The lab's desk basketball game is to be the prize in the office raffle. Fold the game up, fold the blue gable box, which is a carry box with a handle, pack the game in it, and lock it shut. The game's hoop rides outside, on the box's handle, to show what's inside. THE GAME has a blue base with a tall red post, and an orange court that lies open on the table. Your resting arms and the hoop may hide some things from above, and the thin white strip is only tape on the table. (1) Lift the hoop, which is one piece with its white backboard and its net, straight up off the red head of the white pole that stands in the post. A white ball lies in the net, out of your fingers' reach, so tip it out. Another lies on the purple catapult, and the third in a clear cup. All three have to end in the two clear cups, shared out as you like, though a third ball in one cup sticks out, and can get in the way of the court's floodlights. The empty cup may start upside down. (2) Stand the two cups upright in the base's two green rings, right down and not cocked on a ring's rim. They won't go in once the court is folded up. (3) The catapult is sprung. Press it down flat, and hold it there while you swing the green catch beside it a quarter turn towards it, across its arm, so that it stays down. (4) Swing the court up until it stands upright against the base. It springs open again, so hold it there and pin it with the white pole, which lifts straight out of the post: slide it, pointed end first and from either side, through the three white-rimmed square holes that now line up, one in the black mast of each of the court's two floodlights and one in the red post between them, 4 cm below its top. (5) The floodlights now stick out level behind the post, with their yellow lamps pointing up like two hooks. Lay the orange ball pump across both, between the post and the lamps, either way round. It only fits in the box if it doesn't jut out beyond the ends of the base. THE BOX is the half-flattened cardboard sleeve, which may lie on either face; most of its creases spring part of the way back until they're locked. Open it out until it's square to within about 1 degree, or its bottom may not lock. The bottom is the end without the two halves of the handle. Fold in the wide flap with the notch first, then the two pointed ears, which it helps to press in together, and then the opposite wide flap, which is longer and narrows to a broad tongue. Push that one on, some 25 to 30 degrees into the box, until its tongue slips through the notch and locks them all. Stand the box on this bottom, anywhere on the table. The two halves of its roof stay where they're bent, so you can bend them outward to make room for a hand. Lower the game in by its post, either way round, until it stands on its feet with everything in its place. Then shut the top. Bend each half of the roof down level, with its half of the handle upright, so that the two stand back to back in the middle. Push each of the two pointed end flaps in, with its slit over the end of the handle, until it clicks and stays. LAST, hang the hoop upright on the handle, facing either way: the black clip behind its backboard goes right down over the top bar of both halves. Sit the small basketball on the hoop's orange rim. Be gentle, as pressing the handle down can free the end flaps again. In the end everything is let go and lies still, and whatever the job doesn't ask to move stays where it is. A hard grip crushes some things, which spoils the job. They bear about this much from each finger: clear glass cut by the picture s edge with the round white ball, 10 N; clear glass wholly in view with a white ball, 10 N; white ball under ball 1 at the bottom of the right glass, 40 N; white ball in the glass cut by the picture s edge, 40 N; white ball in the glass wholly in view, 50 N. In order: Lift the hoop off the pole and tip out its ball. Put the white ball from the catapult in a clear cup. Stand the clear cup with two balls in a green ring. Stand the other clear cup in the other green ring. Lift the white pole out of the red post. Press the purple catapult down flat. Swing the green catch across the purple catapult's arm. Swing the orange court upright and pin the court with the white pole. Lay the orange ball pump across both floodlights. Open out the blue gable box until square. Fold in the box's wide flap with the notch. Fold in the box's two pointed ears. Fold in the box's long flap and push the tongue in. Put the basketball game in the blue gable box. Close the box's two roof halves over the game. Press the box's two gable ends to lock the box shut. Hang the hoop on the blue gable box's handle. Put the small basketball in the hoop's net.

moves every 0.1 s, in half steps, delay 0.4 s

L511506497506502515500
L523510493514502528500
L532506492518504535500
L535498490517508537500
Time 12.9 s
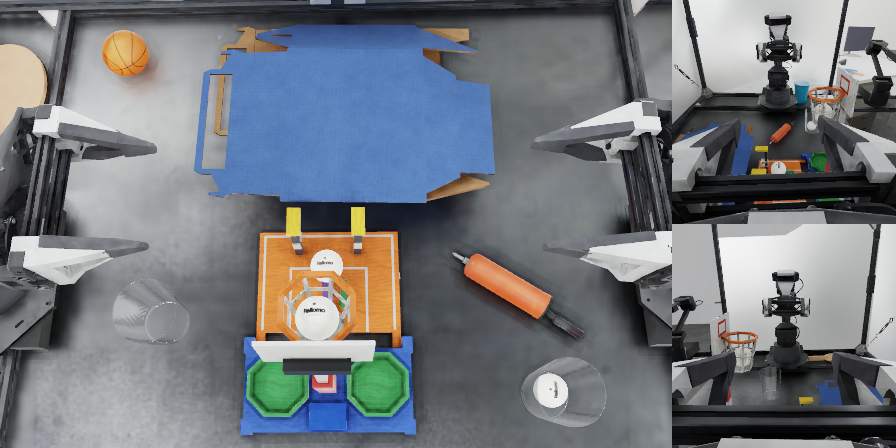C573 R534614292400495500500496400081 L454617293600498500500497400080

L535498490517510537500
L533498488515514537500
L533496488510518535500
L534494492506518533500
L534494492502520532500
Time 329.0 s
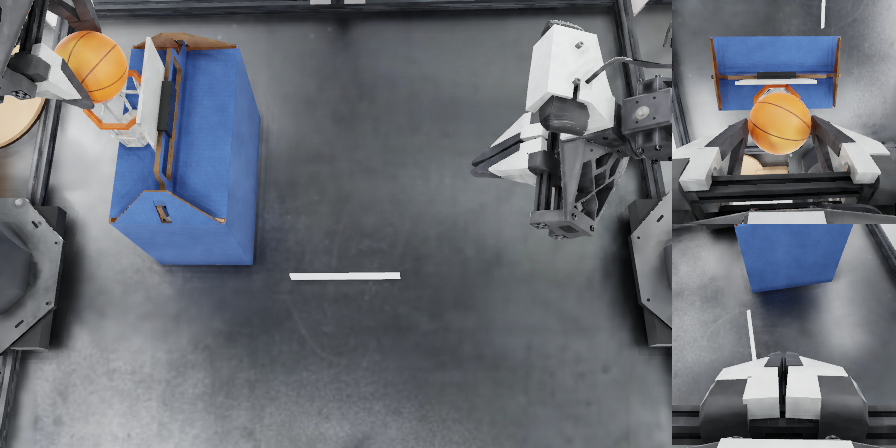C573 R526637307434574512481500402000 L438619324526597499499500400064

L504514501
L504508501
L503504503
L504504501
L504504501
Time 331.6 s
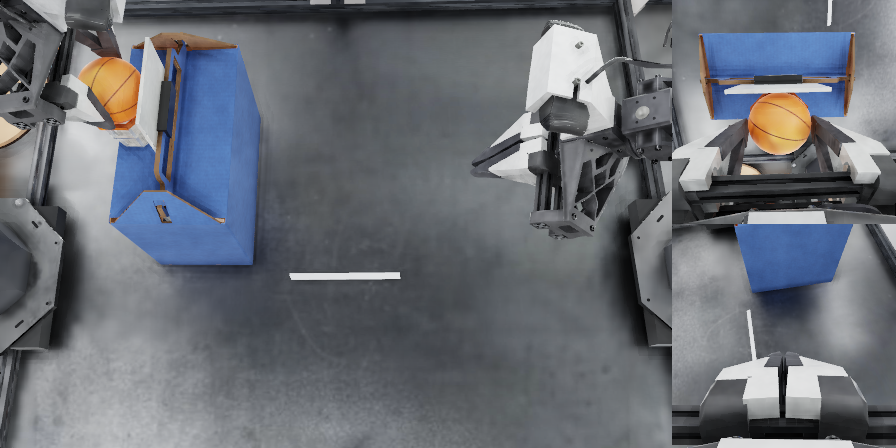C573 R526637307434574512481500402000 L438629324527596500499501400063

L497510501
L497510501497500503514
L497510501
L497506501
L499500502500498500492
L500498500500498500492
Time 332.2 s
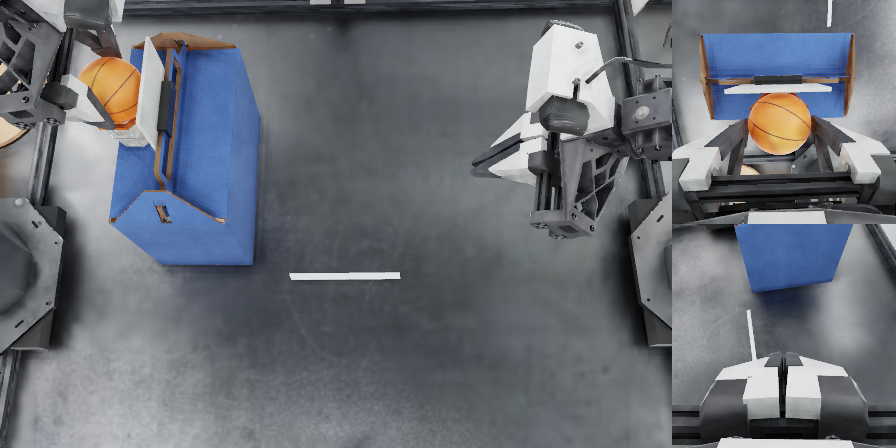C573 R526637307434574512481500402000 L438629324527596500499500400066

L500498500500498500494
hold
hold
hold
L500498500500500500507
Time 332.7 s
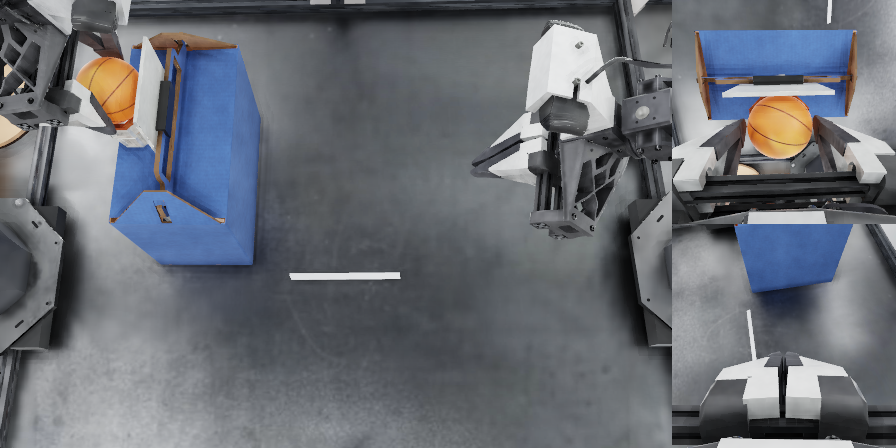C573 R526637307434574512481500402000 L438631324525597499499499400069

L500498500500500500507
L502498501500500500505
hold
hold
hold
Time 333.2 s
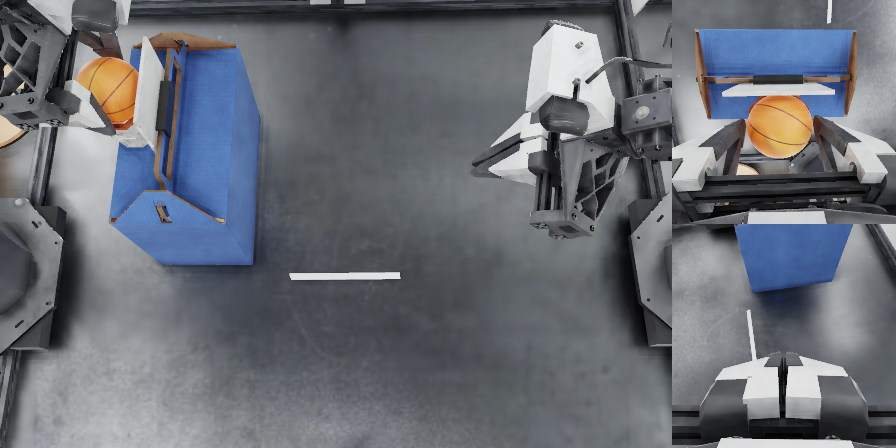C573 R526637307434574512481500402000 L438631324525597499499499400074

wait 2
L499482502
L500468500
L498454499
L500444500
L496436501
L492434499
L468438500
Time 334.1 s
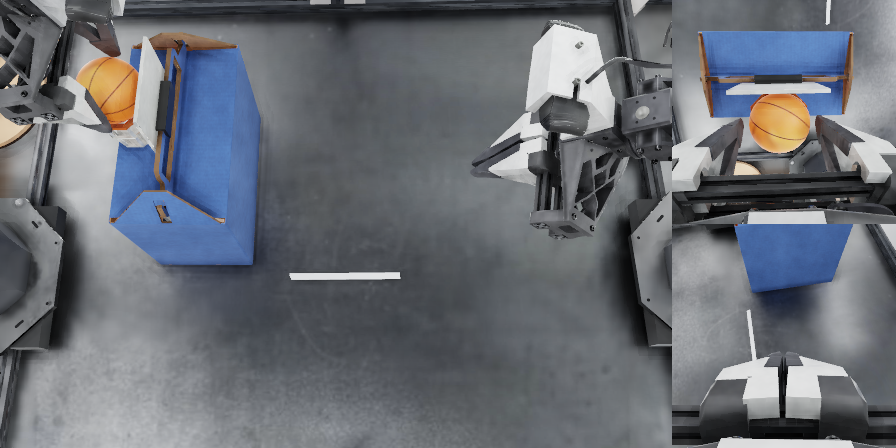C573 R526637307434574512481500402000 L438626324525597499499499400075

L449442500
L441454502
L446464497
L458476494
L466482495
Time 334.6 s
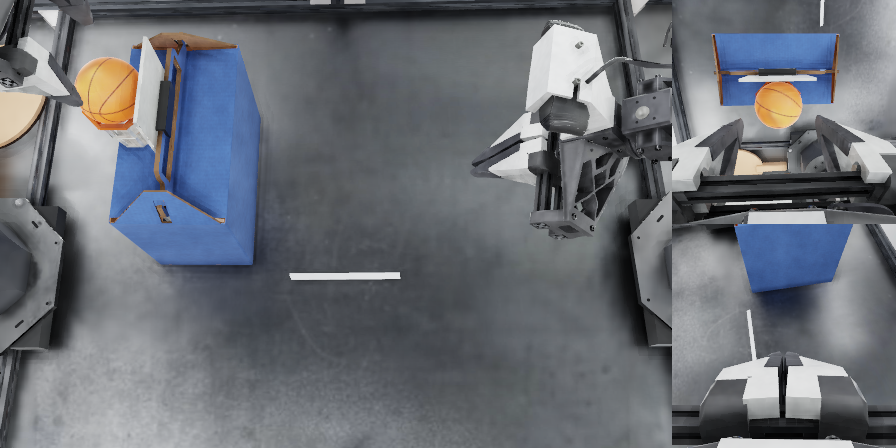C573 R526637307434574512481500402000 L434613325524597498500498400075

L472486495
L478488497
L482488496
L482490496
L482492496
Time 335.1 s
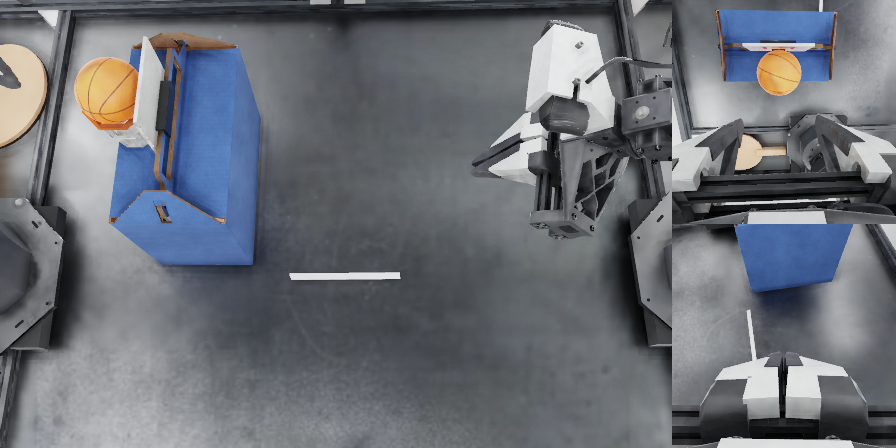C573 R526637307434574512481500402000 L425608325524597498500498400075

L482492496
L486494498
L492496498
hold
hold
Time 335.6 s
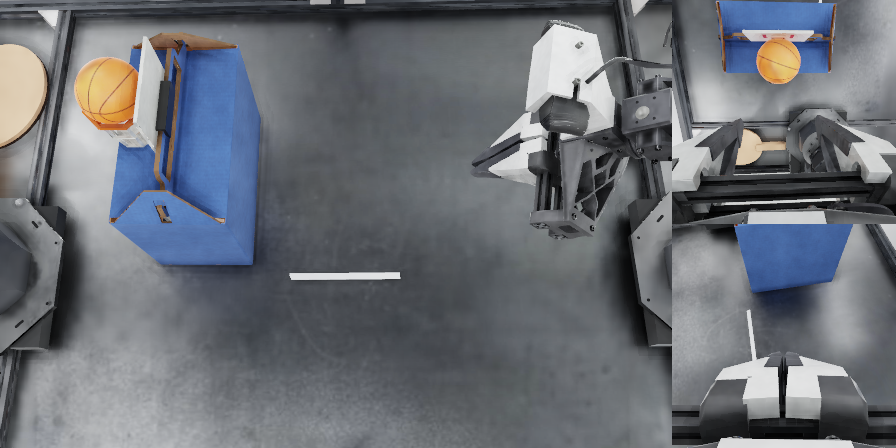C573 R526637307434574512481500402000 L422606325525597499500498400075

L499498496
hold
hold
hold
hold
hold
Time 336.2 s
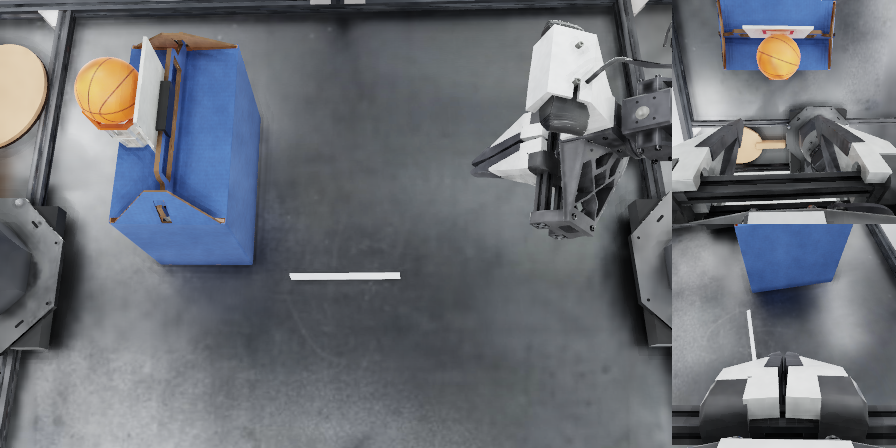C573 R526637307434574512481500402000 L421605324525597499500499400075

R499500502500500500526
R500498500500500500526
R499500502500500500540
R500500500500500500530
R500500500500500500518
R499500502502500501505
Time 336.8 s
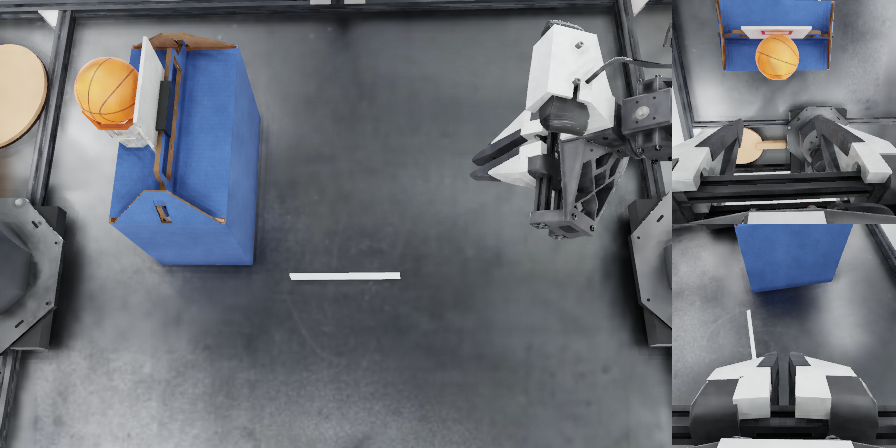C573 R526637307434574512481500402022 L421605324525597499500499400075

hold
hold
hold
R502500501500500500527
R503500499500500500527
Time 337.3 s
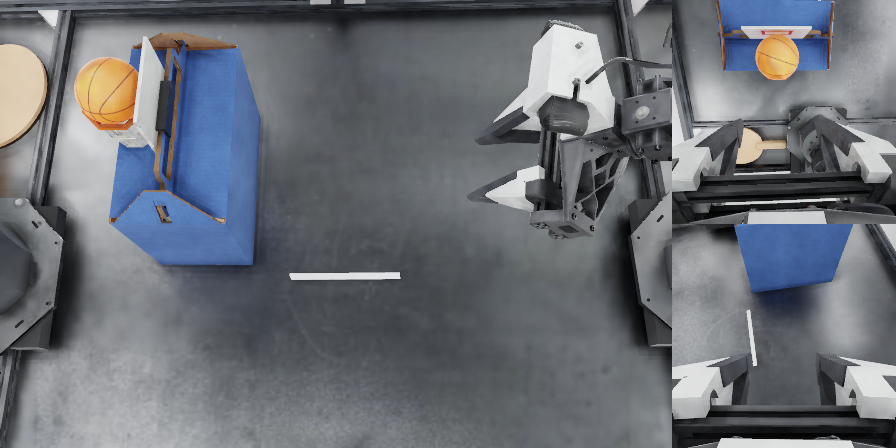C573 R526637307434574512482500402052 L421605324525597499500499400075

R501500498500500500516
R501502498
hold
hold
hold
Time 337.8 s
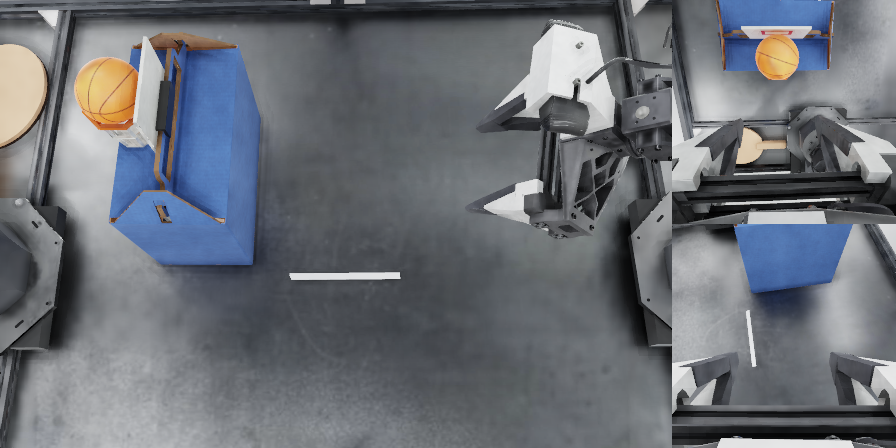C573 R526637307433574513482500402078 L421605324525597499499499400075

hold
hold
hold
hold
hold
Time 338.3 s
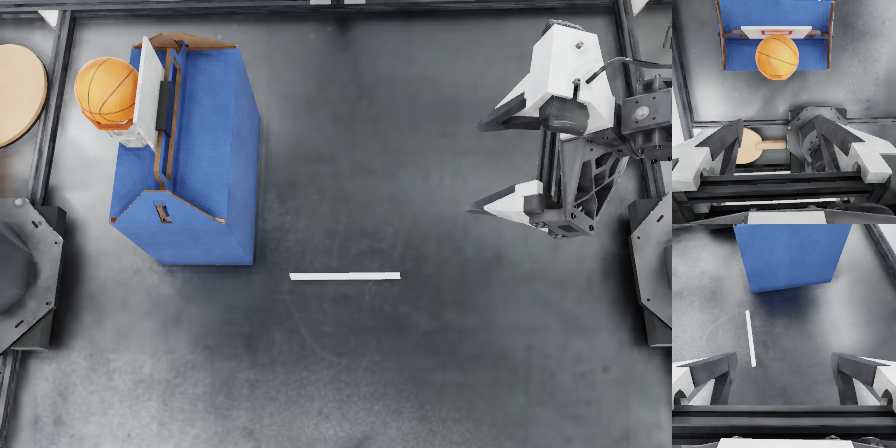C573 R526637307434574513481500402079 L421605324525597499499499400075

hold
hold
hold
hold
hold
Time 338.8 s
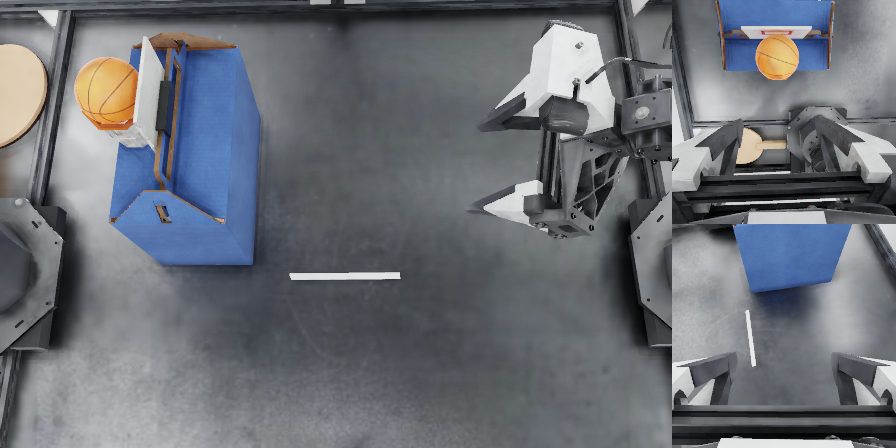C573 R526637307434574513481500402079 L421605324525597499499499400075

hold
hold
hold
hold
hold
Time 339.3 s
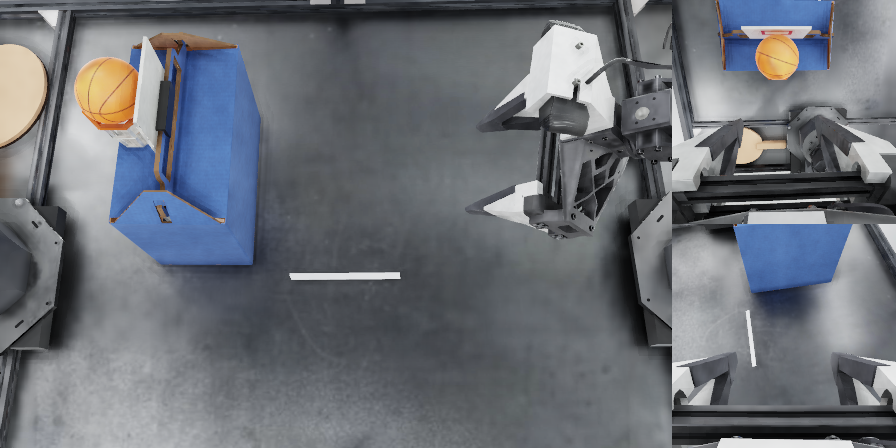C573 R526637307434574513481500402079 L421605324525597499499499400075

done
